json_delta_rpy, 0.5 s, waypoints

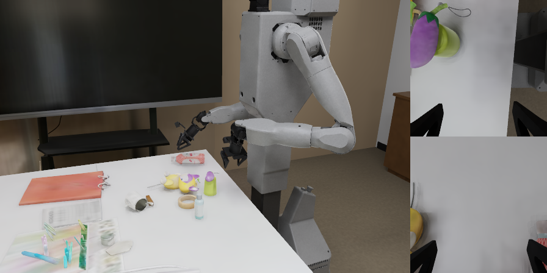R 379 -338 154, 69 -8 -72, -29 -94 -17, 89. L 238 56 180, 0 -29 -96, -100 3 -1, 69. Base. Camera 973 1538 929, -35 -87 -34, -93 37 0

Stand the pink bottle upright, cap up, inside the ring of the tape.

{"right": {"position": {"x": -6.8, "y": -35.4, "z": 5.0}, "rotation": {"roll": 4.0, "pitch": 13.7, "yaw": -0.2}, "grip": 1.00}, "left": {"position": {"x": -1.4, "y": -1.2, "z": 0.1}, "rotation": {"roll": -0.1, "pitch": 0.2, "yaw": -0.1}, "grip": 0.78}, "base": {"forward": -0.1, "left": -0.1, "turn_left": 0.0}}
